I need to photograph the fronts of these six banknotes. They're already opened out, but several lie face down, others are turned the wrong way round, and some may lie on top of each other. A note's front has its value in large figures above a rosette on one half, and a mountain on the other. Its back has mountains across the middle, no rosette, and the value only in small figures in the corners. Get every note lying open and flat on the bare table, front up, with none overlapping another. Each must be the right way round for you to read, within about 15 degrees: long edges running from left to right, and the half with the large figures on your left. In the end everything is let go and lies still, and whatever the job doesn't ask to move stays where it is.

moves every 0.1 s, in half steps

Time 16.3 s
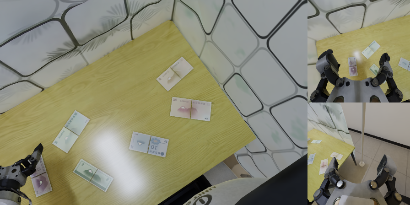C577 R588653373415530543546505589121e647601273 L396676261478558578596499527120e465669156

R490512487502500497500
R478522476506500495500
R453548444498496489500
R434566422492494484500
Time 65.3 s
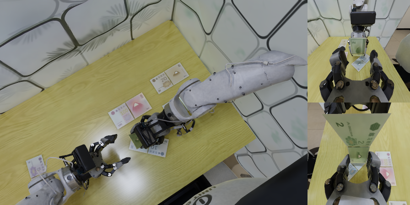C577 R486708267430557456447502585052e593626305 L473685264586502552552498415067e414621184

R604492545515500474500 L400522456487508527500
R616500549526500459500 L390524459482522539500
R613506543532500451500 L401526462481536548500e492456501
R605510537533500447500 L409522474486544552500e497458523
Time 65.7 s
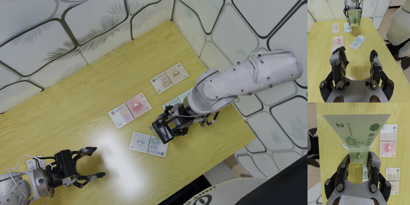C577 R509710276452582469448502585052e604616306 L457692255589533531533498406067e412612183

R603516536534500446500e509472502 L413520479490546553500
R602522535534498446500e493484502 L420520479493550552500
R603528533533500447500 L423520479497550553500
R595538530527498455500 L427522480503552552500
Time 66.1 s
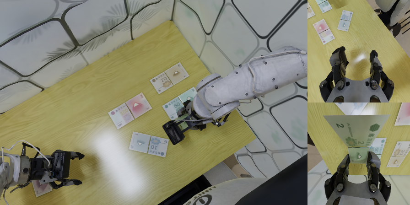C577 R529715284488599492449501586052e603612306 L444699248575566498497500400067e413604191

R593546523522498461500 L430522479507554550500
R573552520514500478500 L433524479511556548500
R556554512504500491500 L436524479515556547500
R535542507 L439524478520556543500
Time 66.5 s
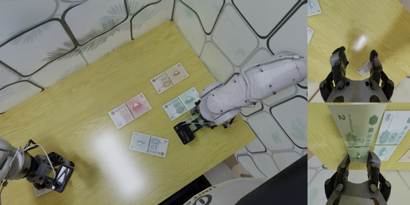C577 R542724288501600500449500586052e601614307 L432706241543588480457500409067e414597194

R519530502 L439524478525558539500
R506516499 L438528475528558536500
R503506500 L439530474529558532500
L441538472529558525500
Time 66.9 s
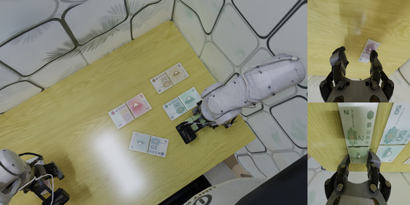C577 R544727288502600500449501586052e601616306 L419714234510599489423501436067e412592189

L436544471528556519500
L442552471517542511500
L449558471508528503500
L465550480502514501500
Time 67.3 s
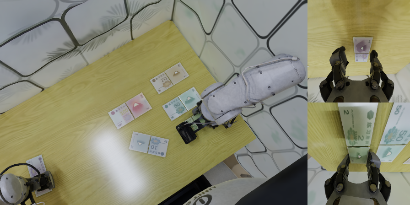C577 R544727288502600500449501586052e601616306 L407724228502600499408501460067e411595185

L481538485
L495520496
L498508499
hold
